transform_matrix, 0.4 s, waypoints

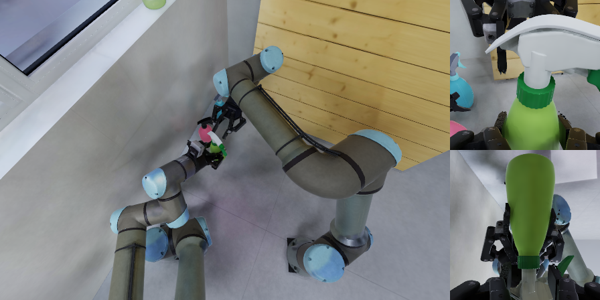R 398 93 366, -85 42 -32, -44 -90 0, 43. L 375 103 289, 69 -48 -55, -57 -82 0, 56. Camera 59 15 965, 41 7 -91, 9 -99 -4
right matrix: 0.287 -0.443 -0.849 0.398 -0.141 -0.897 0.420 0.093 -0.947 -0.001 -0.320 0.366; gripper: 0.043
left matrix: 0.451 -0.570 0.687 0.375 -0.310 -0.822 -0.478 0.103 0.837 0.003 -0.548 0.289; gripper: 0.056

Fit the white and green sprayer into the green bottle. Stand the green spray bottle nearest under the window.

right matrix: 0.288 -0.442 -0.850 0.409 -0.141 -0.897 0.419 0.088 -0.947 -0.001 -0.321 0.378; gripper: 0.088
left matrix: 0.452 -0.570 0.687 0.375 -0.310 -0.822 -0.478 0.103 0.837 0.003 -0.548 0.288; gripper: 0.017
